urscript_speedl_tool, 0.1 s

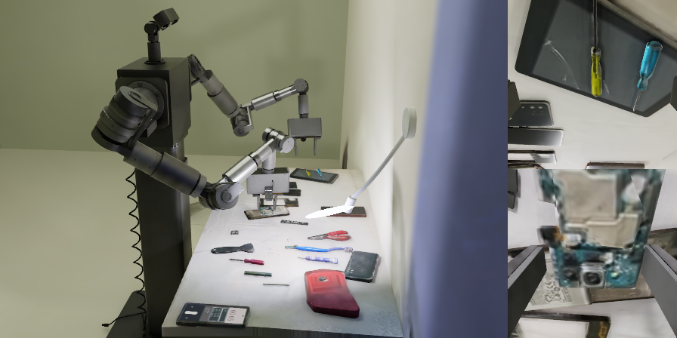R 48 816 1823, -2 98 19, -99 0 -12, 51. L 238 771 2331, 4 93 -37, 99 0 11, 80. Camera 869, 0 34 94, 100 0 0

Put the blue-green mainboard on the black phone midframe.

speedl(in_tool([-0.139, 0.136, 0.075, -0.11, 0.02, -0.44]), a=5) # right
rq_move(141) # right
speedl(in_tool([0.000, 0.000, 0.000, 0.00, 0.00, 0.00]), a=5) # left
rq_move(0) # left
